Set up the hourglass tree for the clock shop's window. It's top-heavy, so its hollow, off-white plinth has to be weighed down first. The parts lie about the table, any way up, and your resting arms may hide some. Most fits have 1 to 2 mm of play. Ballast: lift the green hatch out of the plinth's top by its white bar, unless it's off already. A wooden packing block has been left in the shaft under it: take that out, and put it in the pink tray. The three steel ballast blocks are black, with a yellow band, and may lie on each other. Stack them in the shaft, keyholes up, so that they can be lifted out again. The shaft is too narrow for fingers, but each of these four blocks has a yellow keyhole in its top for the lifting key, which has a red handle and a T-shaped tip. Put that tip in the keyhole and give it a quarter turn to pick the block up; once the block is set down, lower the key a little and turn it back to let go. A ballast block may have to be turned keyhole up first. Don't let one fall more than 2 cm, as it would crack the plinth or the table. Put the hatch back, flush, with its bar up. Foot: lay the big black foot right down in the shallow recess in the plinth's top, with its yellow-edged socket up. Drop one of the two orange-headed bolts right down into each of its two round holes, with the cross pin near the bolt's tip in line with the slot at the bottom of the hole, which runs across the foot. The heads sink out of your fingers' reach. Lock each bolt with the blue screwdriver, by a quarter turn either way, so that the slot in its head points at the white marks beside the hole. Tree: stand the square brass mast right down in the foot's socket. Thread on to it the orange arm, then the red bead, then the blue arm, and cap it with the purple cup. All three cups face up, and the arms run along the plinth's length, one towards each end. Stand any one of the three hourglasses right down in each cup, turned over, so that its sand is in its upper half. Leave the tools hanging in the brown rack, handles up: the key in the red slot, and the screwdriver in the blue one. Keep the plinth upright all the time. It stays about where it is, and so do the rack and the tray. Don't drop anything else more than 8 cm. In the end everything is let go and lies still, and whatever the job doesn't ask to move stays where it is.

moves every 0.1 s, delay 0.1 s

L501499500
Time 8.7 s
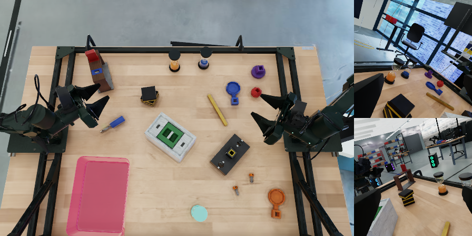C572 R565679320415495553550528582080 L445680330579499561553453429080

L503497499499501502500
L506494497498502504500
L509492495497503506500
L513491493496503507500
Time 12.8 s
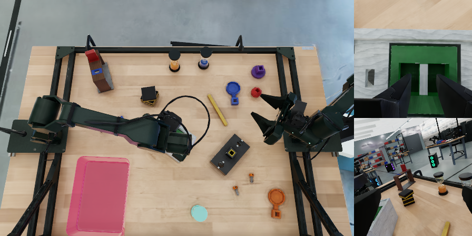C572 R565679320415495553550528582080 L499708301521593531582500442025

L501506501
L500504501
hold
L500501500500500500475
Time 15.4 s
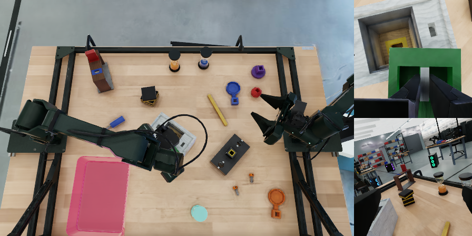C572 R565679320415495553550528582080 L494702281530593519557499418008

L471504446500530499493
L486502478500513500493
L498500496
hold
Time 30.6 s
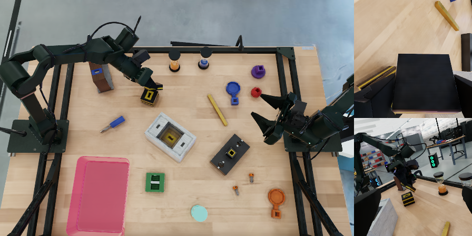C572 R565678320415495553550528582080 L482709349569564467550424458054

L503482515457485508490
L502482516462487507490
L501483515468489506490
L501487513476492504490
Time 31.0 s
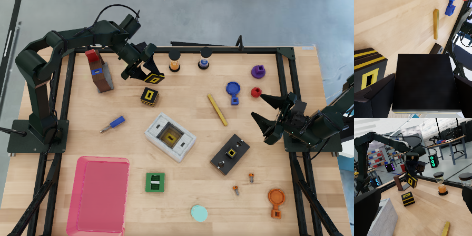C572 R565678320415495553550528582080 L483703356572547450561422515054

L501491508485495502490
L500496503494498500490
L500498501
L500499500
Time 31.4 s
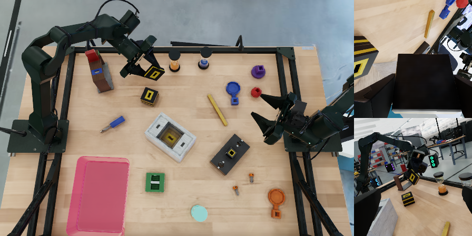C572 R565678320415495553550528582080 L483701359575540447562429533054

L501498500
L501498500
hold
hold
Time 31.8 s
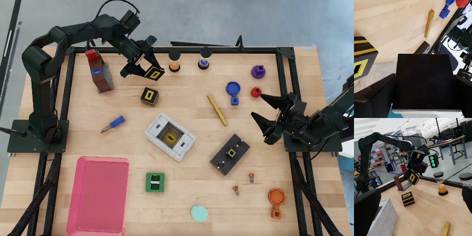C572 R565678320415495553550528582080 L483701359575540447562428532054

L500498500
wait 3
R500499500501500499500
R499496500503500498500
R498492501507501495500
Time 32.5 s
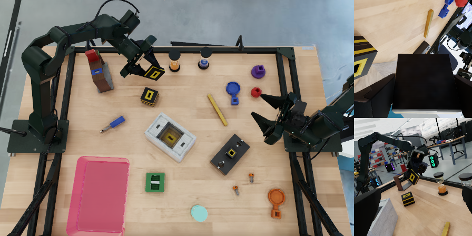C572 R565678320415495553550527582080 L483701359575540447561428532054

R496488501511501492500
R494484500514501490500
R492482500517501488500
R489480500519501485500
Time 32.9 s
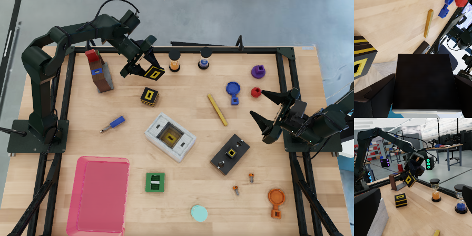C572 R563673320416496554553508584080 L483701359575540447561428532054

R485479499521501482500
R481479499523501480500
R477479498524500479500
R472481499525500477500
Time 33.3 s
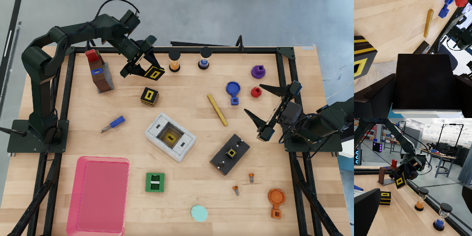C572 R557665320416500554552469580080 L483701359575540447561428532054

R467484500525500475500
R462488501525499474500
R458492503524498473500
R455498506524498472500
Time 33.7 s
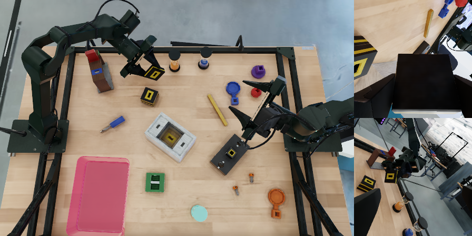C572 R545660320417509555536433564080 L483701359575540447561428532054

R452503510523497472500
R450509514522496471500
R450514518520495471500
R451520521518494472500
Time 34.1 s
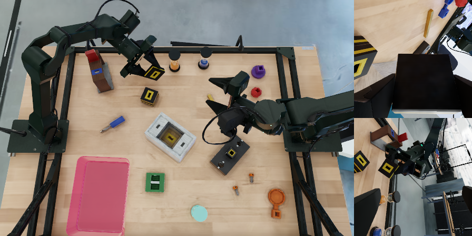C572 R524663324422525557496406535080 L483701359575540447561428532054

R453525525516494473500
R456530527514494473500
R460533529512494475500
R465534530510493477500
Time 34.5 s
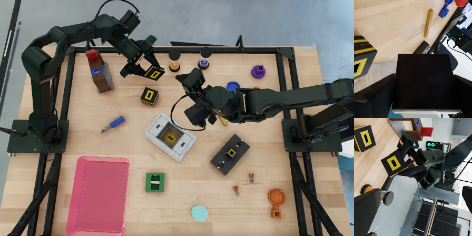C572 R506673334429541558459410513080 L483701359575540447561428532054

R469535530509492479500
R474534529507493481500
R479532526506494484500
R484528523504495487500
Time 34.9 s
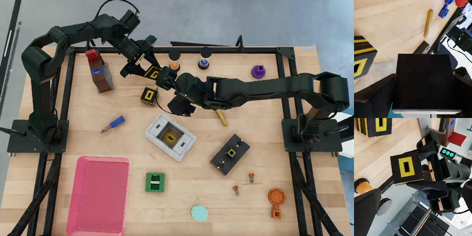C572 R496686345436552557437423499080 L483701359575540447561428532054

R488523518503495489500
R492518514502496492500
R496510508502498496500
R499505503
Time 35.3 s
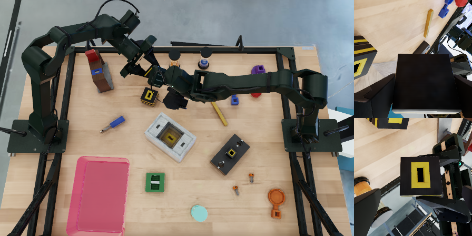C572 R491696353441559555426434491080 L483701359575540447561428532054

hold
hold
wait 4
R497502503
R494504505
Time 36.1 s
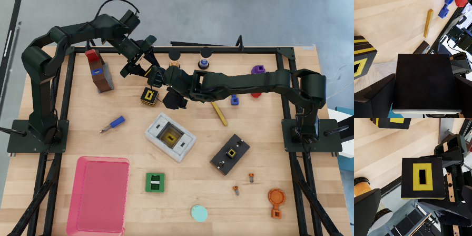C572 R490697353441559555425434491080 L483701359575540447561428532054

R495503504
R495502503
R495504504
R494503503500500501500
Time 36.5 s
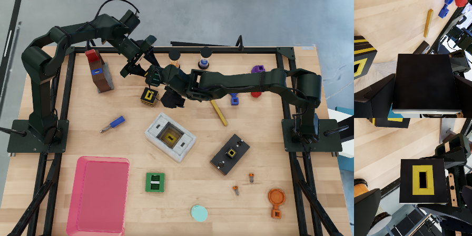C572 R489698355442559556425434491080 L483701359575540447561428532054

R495502504
R495502504
R496502504
R496502503
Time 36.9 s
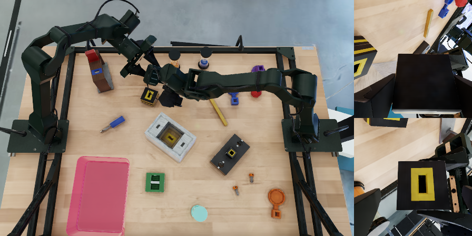C572 R487700357441559556426434491080 L483701359575540447561428532054

R496502502
R496501502
R497502502500500501500
R497502502
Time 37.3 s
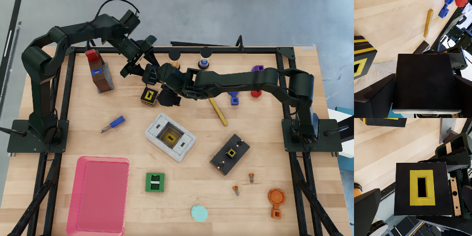C572 R485701357441559556426434491080 L483701359575540447561428532054

R497501502
R497501501
R498500501
R498500501
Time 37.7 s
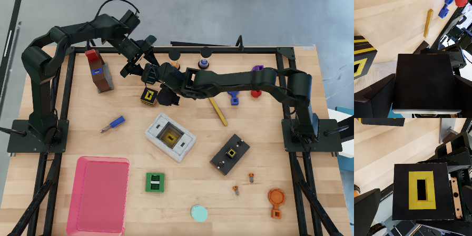C572 R484701358441558556426433491080 L483701359575540447561428532054

R498501501
R498501501
R498501501
R498501501
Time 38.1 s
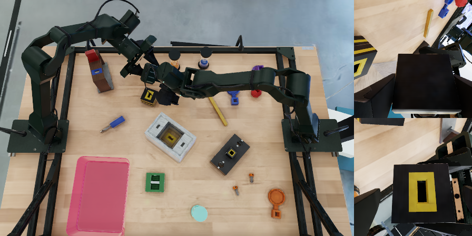C572 R484702359441558556426433491080 L483701359575540447561428532054

R498501501
R499501501
R498501501
R498501501
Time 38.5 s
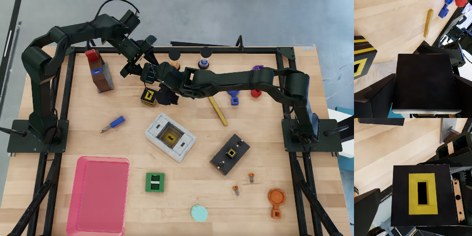C572 R483702359441558556426433491080 L483701359575540447561428532054

R498500501
hold
hold
R499500500500500501460
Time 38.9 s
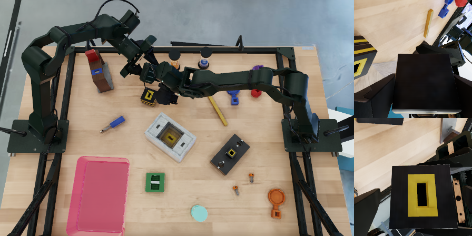C572 R483703360441558556426433491080 L483701359575540447561428532054

R499500500500500501460
R500501500500500500460
R500500500499500500460
R500499500499499500460
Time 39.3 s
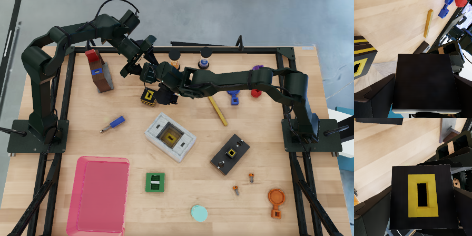C572 R483703360441558556426433491054 L483701359575540447561428532054

R499500499500499500460
hold
hold
hold
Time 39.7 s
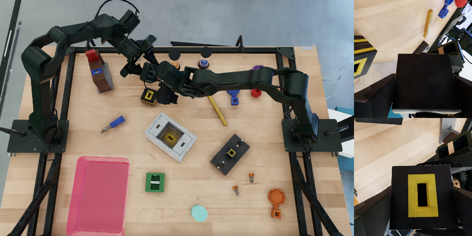C572 R483703360440558556426433491054 L483700359575540447561428533054

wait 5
L500500501499500500514
L500500501499500500512
L500500500500500500511
hold
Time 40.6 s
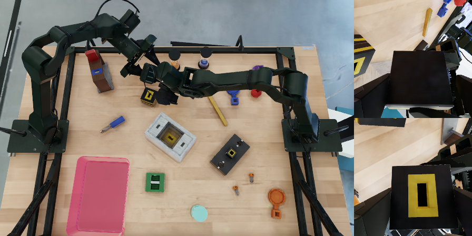C572 R483704360441559555426433491054 L484700359575539447561428533065

hold
L499502500
L499502500
L496500503
L493500505
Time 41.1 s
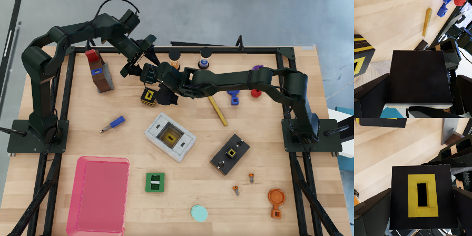C572 R483704359441559555426433491054 L483700359575539447561428533066

L491498507501500501500
L491499507
L494500504
L495500503
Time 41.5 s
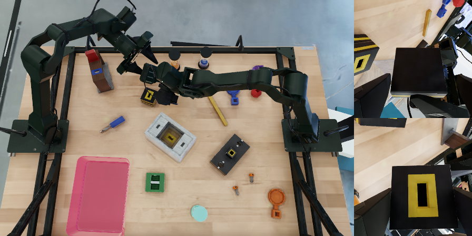C572 R483704359441559555426433491054 L480698362575540447561428532066

L494498504
L493497505
L494498504
L495499504
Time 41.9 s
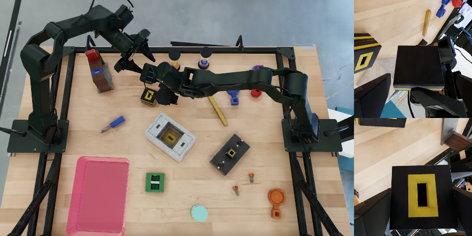C572 R483704359441559555426433491054 L478697363575540447561428532066

L497499502
L497500502
L496500502
L496500502
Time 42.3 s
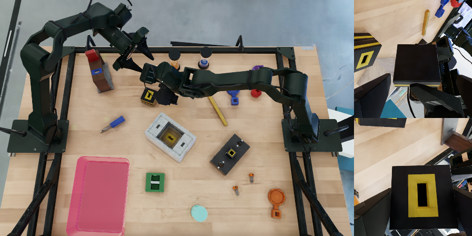C572 R483704359441559555426433491054 L477696364575539447561427532066

L497500502
L498500502
L498498502
L498495501
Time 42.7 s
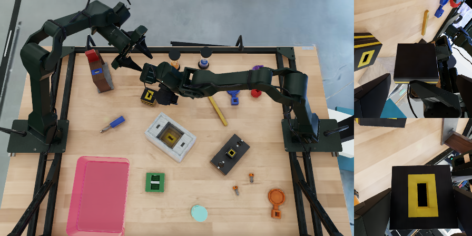C572 R483704359441559555426433491054 L476695365575539447561427532066

L498494501
L498493501
L499497501
hold
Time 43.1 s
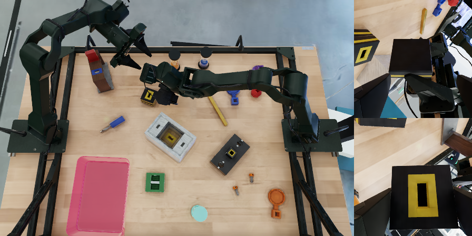C572 R483704359441559555426433491054 L475692365575539447561428532066

hold
L499502500
L499502500
hold
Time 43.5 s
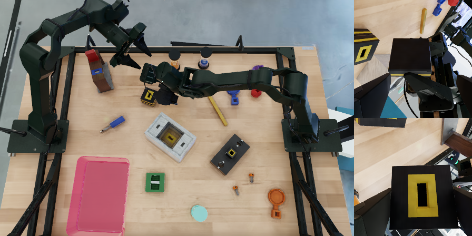C572 R483704359441559555426433491054 L475692365575540447561428532066

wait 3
R501502499498499499490
R505509497491498497490
R510515494483497495490
R516521489475497493490
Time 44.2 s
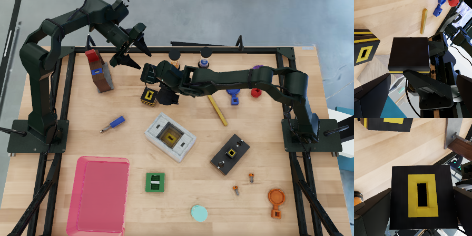C572 R484706359442564549424435495054 L475692365575540447561428532066

R522522482468498492490
R527518478465500492490
R529512476465502492490
R528506475468503492490
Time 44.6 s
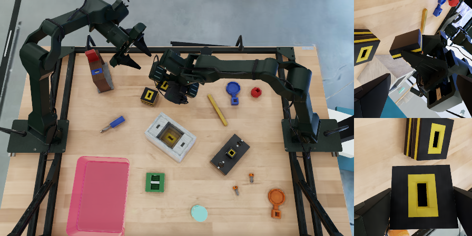C572 R494713351450585516417447520054 L475692365575540447561428532066

R523501478474504493490
R515498487483503496490
R506498494493501498490
hold
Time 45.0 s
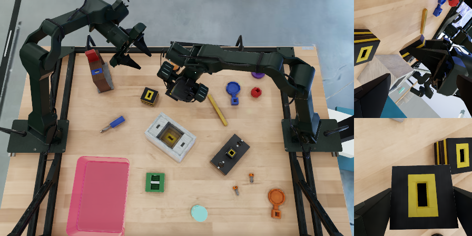C572 R502713344457590492415463539054 L475692366575540447561428532066

hold
hold
hold
R502505498496500499490
R508515492488499497490
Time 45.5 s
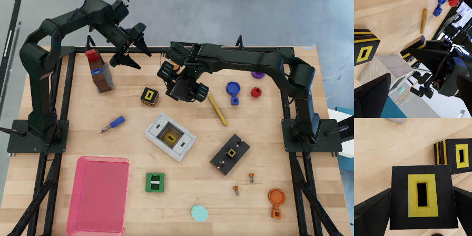C572 R502712344457590491415464539054 L475692366575540447561428532066

R515525484479499494490
R521528479472499492490
R521524479469501493490
R517516482472502495490
